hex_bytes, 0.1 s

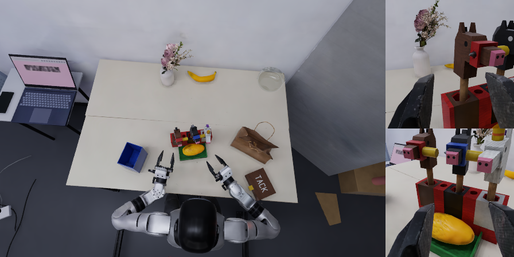R 99 955 205, -59 1 81, 81 0 59, 46. L -105 939 231, 22 -21 95, 98 3 -22, 43. Camera 1124, 1 93 35, 100 -1 0

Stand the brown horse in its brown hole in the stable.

8048058008008008007408008008008008008007BB
